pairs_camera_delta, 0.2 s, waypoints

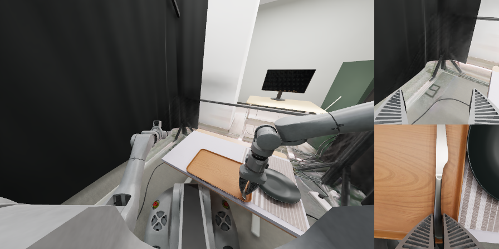R 295 341 538, 0 89 45, 90 19 -38, 14. L -194 65 875, 2 -2 100, 100 -1 -2, 119. Base. Camera 580, 0 -89 -45

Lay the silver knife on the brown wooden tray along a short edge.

R: position x=+1 y=-2 z=+1 rotation rx=+0.1 ry=+0.0 rz=+0.0 grip=+17 | L: grip=-1 | base forward=+0 left=+0 turn_left=+0.0
